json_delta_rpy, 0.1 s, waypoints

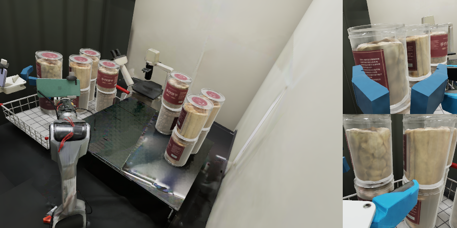R 371 201 259, 55 83 -9, 83 -56 -6, 120. L 343 285 302, 99 -9 14, -7 -99 -10, 119. Camera -252 -529 800, 84 21 -51, 39 -87 29

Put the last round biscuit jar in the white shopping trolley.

{"right": {"position": {"x": 8.3, "y": -33.0, "z": -7.4}, "rotation": {"roll": -2.8, "pitch": -1.0, "yaw": -3.0}}, "left": {"position": {"x": -10.5, "y": -9.4, "z": 6.2}, "rotation": {"roll": -5.0, "pitch": 1.6, "yaw": -1.7}, "grip": 1.00}}
